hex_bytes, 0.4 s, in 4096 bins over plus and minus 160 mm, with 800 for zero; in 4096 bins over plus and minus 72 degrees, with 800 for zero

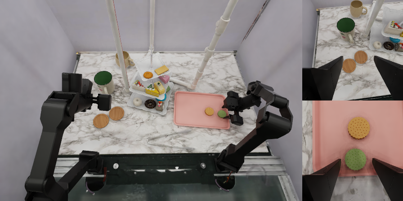R 417 819 386, -39 92 5, 11 -1 99, 63. L -240 593 342, 6 79 61, 100 0 -10, 62. Camera 850, 0 87 49, 100 0 0

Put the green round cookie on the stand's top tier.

7DF7FC85C8027FF7EB531800800800800800800477
